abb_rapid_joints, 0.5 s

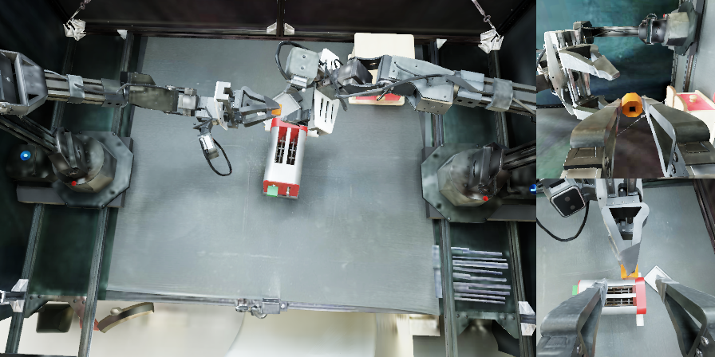R joints -12 -11 12 6 43 -7, 71 -19 299, 8 70 -71, 99 -10 0, 52. L joints 20 -4 46 35 -50 66, 73 5 275, -12 -99 3, 1 -3 -100, 21. Camera -277 1 1035, 26 2 -97, 4 -100 -1
T_ROB_R: MoveAbsJ [-12.2,-10.8,11.9,5.6,42.9,-7.1], vmax, fine, tool0;
T_ROB_R: g_MoveTo 51.9;
T_ROB_L: MoveAbsJ [20.0,-3.7,45.8,35.2,-49.8,66.2], vmax, fine, tool0;
T_ROB_L: g_MoveTo 21.0;

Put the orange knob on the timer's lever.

T_ROB_R: MoveAbsJ [-12.3,-9.9,12.7,5.8,41.7,-7.6], vmax, fine, tool0;
T_ROB_R: g_MoveTo 51.5;
T_ROB_L: MoveAbsJ [20.0,-3.7,45.8,35.1,-49.9,66.1], vmax, fine, tool0;
T_ROB_L: g_MoveTo 0.0;
